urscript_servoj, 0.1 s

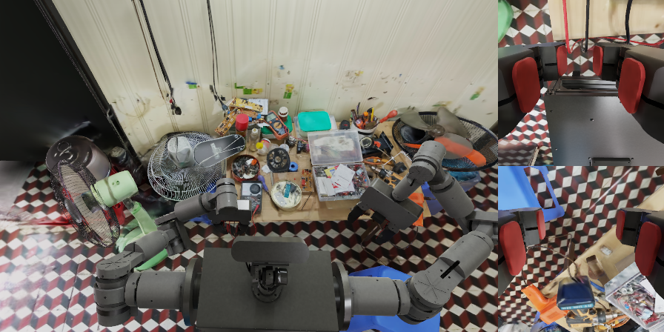R joints -13 36 45 -111 96 125 -84, 306 -420 158, 0 2 -100, 65 76 2, 106. L joints -126 -103 156 -97 -33 120 -81, 344 132 -18, 0 -1 -100, -5 -100 1, 47. Camera -133 34 1333, 52 2 -85, 3 -100 -1
servoj([-0.2207, 0.6238, 0.7927, -1.9295, 1.6818, 2.1730, -1.4705]) # right
rq_move(0) # right
servoj([-2.2067, -1.7905, 2.7253, -1.6921, -0.5765, 2.0882, -1.4179]) # left
rq_move(141) # left

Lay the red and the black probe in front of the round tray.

servoj([-0.2233, 0.6190, 0.7929, -1.9388, 1.6865, 2.1697, -1.4657]) # right
servoj([-2.2033, -1.7880, 2.7278, -1.6913, -0.5733, 2.0833, -1.4162]) # left
rq_move(115) # left
